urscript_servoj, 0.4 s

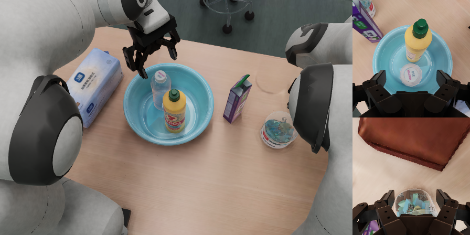R joints 25 23 -29 -131 23 127 -18, 430 -257 57, -35 15 -92, -71 -69 16, 70. L joints -11 -7 7 -138 -20 115 93, 405 156 231, -26 -31 -91, -76 65 0, 85. Camera -59 11 1061, 37 8 -92, 21 -98 0
servoj([0.4443, 0.3990, -0.4986, -2.2873, 0.3938, 2.2187, -0.3218]) # right
rq_move(45) # right
servoj([-0.1877, -0.1213, 0.1215, -2.4041, -0.3524, 2.0021, 1.6185]) # left
rq_move(1) # left

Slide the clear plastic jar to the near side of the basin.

servoj([0.4935, 0.3220, -0.4533, -2.4563, 0.4308, 2.3560, -0.3470]) # right
rq_move(46) # right
rq_move(0) # left
